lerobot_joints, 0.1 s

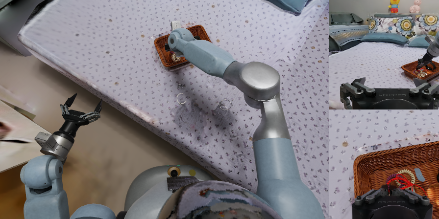R joints 25 84 -77 43 128 -33 35, 773 -22 59, 51 7 -86, 13 -99 0, 5. L joints 94 -61 -71 -135 -42 34 23, 419 318 264, 92 -29 -26, -29 -96 3, 104. Camera 123 46 926, 33 -2 -94, -5 -100 0
{"right_j1.pos": 25.3, "right_j2.pos": 84.0, "right_j3.pos": -77.0, "right_j4.pos": 43.3, "right_j5.pos": 128.1, "right_j6.pos": -33.3, "right_j7.pos": 34.8, "right_grip.pos": 4, "left_j1.pos": 94.5, "left_j2.pos": -61.3, "left_j3.pos": -70.7, "left_j4.pos": -134.5, "left_j5.pos": -42.3, "left_j6.pos": 33.9, "left_j7.pos": 23.1, "left_grip.pos": 100}

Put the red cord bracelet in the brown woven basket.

{"right_j1.pos": 25.1, "right_j2.pos": 85.5, "right_j3.pos": -79.0, "right_j4.pos": 40.5, "right_j5.pos": 128.2, "right_j6.pos": -33.2, "right_j7.pos": 32.9, "right_grip.pos": 0, "left_j1.pos": 94.5, "left_j2.pos": -61.3, "left_j3.pos": -70.7, "left_j4.pos": -134.5, "left_j5.pos": -42.3, "left_j6.pos": 33.9, "left_j7.pos": 23.1, "left_grip.pos": 100}
